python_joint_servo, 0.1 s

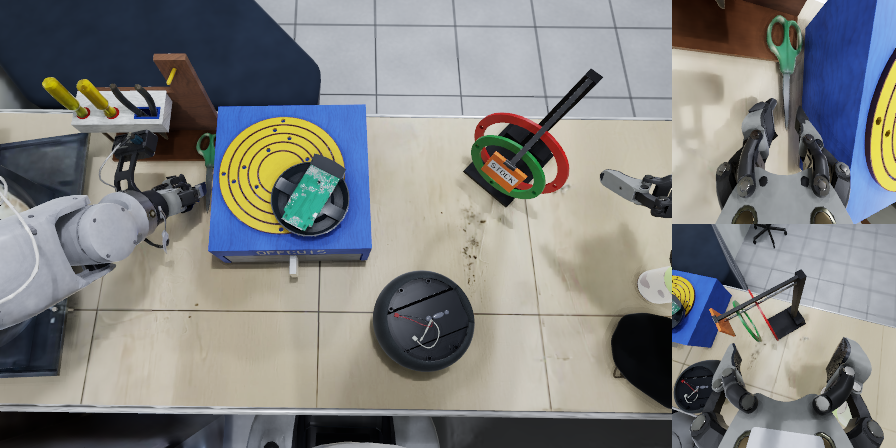R joints -59 -24 103 -121 -15 13 79, 457 -348 296, 79 22 -58, 27 -96 0, 121. L joints -51 -45 79 -104 -60 2 -2, 504 304 54, 57 -24 -79, 4 -95 32, 24. Camera 240 37 753, 28 0 -96, 1 -100 0
right.servo_j([-1.034, -0.413, 1.803, -2.119, -0.260, 0.219, 1.383])
right.gripper.move(0.121)
left.servo_j([-0.882, -0.780, 1.386, -1.816, -1.054, 0.038, -0.030])
left.gripper.move(0.024)

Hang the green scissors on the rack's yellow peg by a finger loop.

left.servo_j([-0.827, -0.802, 1.356, -1.782, -1.065, 0.032, -0.020])
left.gripper.move(0.023)
